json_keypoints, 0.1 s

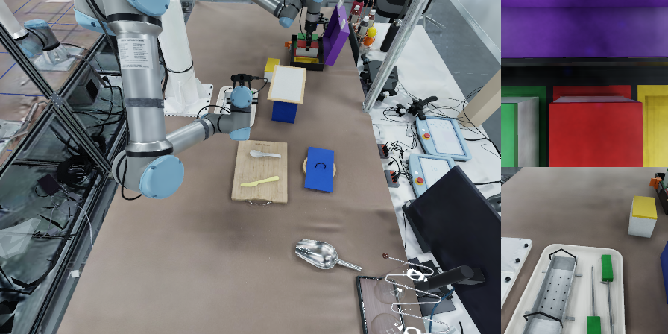R 323 -197 176, -7 70 -71, 100 9 -1, 45. L 683 488 62, 2 -1 -100, -5 -100 1, 79. Camera 419 -1121 994, -3 57 -82, 100 7 1
{"right": {"points": [330.8, -281.4, 261.3, 290.4, -200.2, 176.2, 355.2, -194.4, 175.9]}, "left": {"points": [681.0, 489.3, 182.5, 680.5, 438.5, 62.9, 685.5, 537.9, 62.1]}}

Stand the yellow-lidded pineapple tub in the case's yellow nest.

{"right": {"points": [330.6, -281.7, 261.1, 290.5, -200.5, 176.0, 355.1, -194.7, 175.7]}, "left": {"points": [681.1, 489.3, 198.4, 680.5, 438.5, 78.8, 685.6, 538.0, 78.0]}}
